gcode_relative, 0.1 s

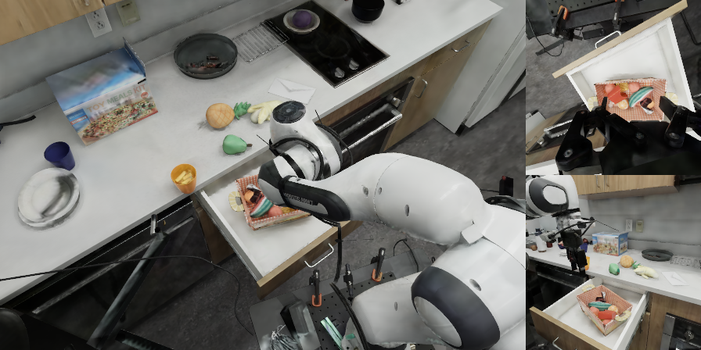R 395 101 330, 2 -10 -100, 13 99 -10, 88. Camera -86 351 1239, 51 -17 -84, -32 -95 0

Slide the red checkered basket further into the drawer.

G91 G1 X5.2 Y-3.2 Z-13.4 A0.6 B0.0 C0.5 S87.5
